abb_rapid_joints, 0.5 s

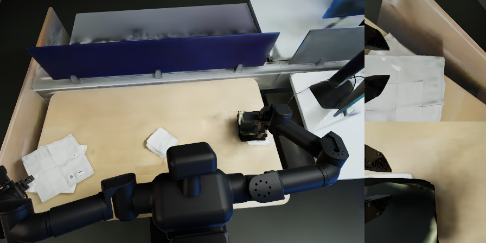R joints -108 -87 125 -115 -6 34 66, 372 -443 138, 0 -1 -100, 99 -11 0, 41. L joints -42 116 -91 -80 110 12 -12, 180 830 183, 45 35 -82, 54 -84 -6, 43. Camera -112 32 1289, 46 -3 -89, -8 -100 -1
T_ROB_R: MoveAbsJ [-107.7,-86.8,125.2,-114.6,-6.1,33.9,65.7], vmax, fine, tool0;
T_ROB_R: g_MoveTo 40.5;
T_ROB_L: MoveAbsJ [-41.9,116.0,-90.9,-79.8,110.1,12.2,-12.4], vmax, fine, tool0;
T_ROB_L: g_MoveTo 43.0;

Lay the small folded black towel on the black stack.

T_ROB_R: MoveAbsJ [-111.4,-91.7,122.1,-129.3,-2.3,44.9,73.7], vmax, fine, tool0;
T_ROB_R: g_MoveTo 44.1;
T_ROB_L: g_MoveTo 43.5;
